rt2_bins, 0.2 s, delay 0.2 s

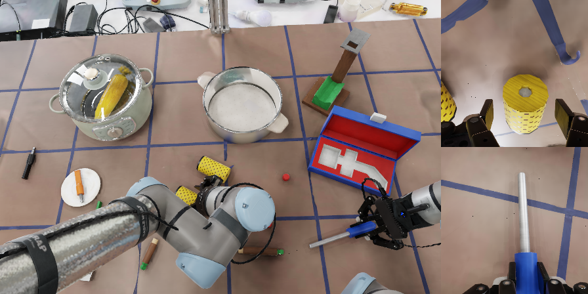R 273 -340 23, -14 48 -87, 96 27 0, 24. L 366 95 39, 28 50 -82, -87 49 1, 66. Camera 174 -15 800, 41 3 -91, -2 -100 -5

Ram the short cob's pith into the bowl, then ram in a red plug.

0 128 128 128 128 128 128 255 128 128 128 128 127 128 180
